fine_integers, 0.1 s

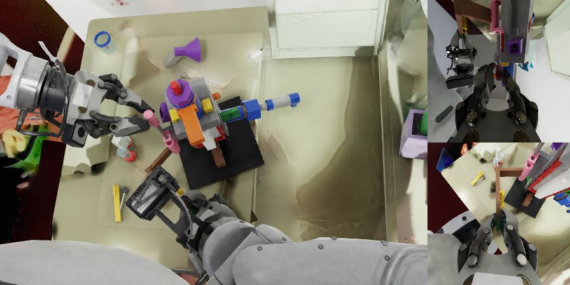R 233 15 143, 42 59 -69, 81 -58 -1, 8. L 346 70 245, -9 -84 -54, 99 -10 -1, 13. Camera 105 -205 847, 31 25 -92, 11 -97 -23
23290,1549,14289,-23121,-11795,-9823,807,34626,6956,24541,17043,15488,-9481,1335

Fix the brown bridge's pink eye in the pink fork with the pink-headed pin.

24068,1851,14397,-23119,-11794,-9877,0,34643,6942,24562,17038,15489,-9469,0
